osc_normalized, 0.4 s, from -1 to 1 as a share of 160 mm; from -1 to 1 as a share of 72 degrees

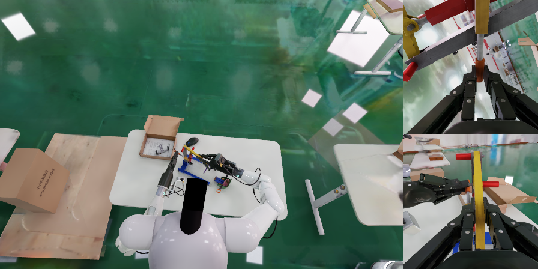R 492 -18 238, 42 90 -10, 91 -42 0, 12. L 528 131 200, 96 -27 6, 17 41 -89, 12. Camera -116 -36 1495, 52 0 -85, 3 -100 1

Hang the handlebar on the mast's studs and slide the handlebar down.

[0.000, 0.000, 0.000, 0.000, 0.000, 0.000, 0.93, -0.004, -0.009, -0.005, 0.001, 0.003, -0.001, 0.46]
